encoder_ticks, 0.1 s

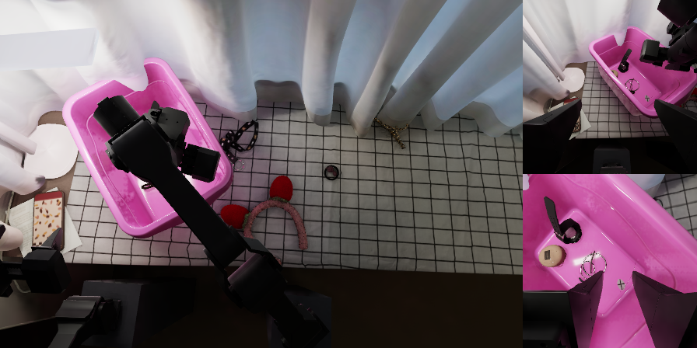R joints 45 121 124 -80 15 56, 346 59 182, 33 -3 -94, -21 -98 -4, 34. L joints 2 45 85 -84 1 1, 153 231 339, 74 1 -68, 1 -100 0, 86. Camera 121 -125 859, 28 1 -96, 6 -100 0
2563,3424,3457,1136,2217,2686,34,2075,2555,3021,1095,2063,2057,86

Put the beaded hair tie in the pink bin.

2492,3286,3343,1153,2207,2585,43,2075,2555,3021,1095,2063,2057,86
